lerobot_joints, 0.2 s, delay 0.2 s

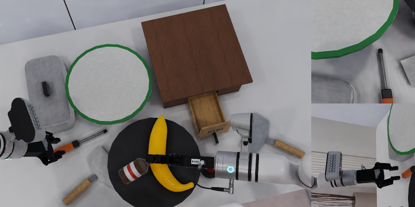R joints -12 111 -108 -93 -78 -57 164, 267 -7 193, 35 90 -25, 7 -29 -95, 18. L joints -42 -83 132 45 74 59 -95, 383 213 55, 8 -43 -90, -98 -19 0, 29. Camera 109 27 1024, 32 -8 -94, -25 -97 0
{"right_j1.pos": -12.3, "right_j2.pos": 111.3, "right_j3.pos": -108.1, "right_j4.pos": -92.6, "right_j5.pos": -77.6, "right_j6.pos": -57.0, "right_j7.pos": 163.5, "right_grip.pos": 29, "left_j1.pos": -41.7, "left_j2.pos": -83.2, "left_j3.pos": 132.4, "left_j4.pos": 44.6, "left_j5.pos": 74.1, "left_j6.pos": 58.7, "left_j7.pos": -95.1, "left_grip.pos": 48}

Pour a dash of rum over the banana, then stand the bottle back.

{"right_j1.pos": -12.3, "right_j2.pos": 111.9, "right_j3.pos": -107.5, "right_j4.pos": -91.8, "right_j5.pos": -77.5, "right_j6.pos": -58.0, "right_j7.pos": 159.6, "right_grip.pos": 0, "left_j1.pos": -41.7, "left_j2.pos": -83.2, "left_j3.pos": 132.4, "left_j4.pos": 44.6, "left_j5.pos": 74.1, "left_j6.pos": 58.7, "left_j7.pos": -95.1, "left_grip.pos": 49}
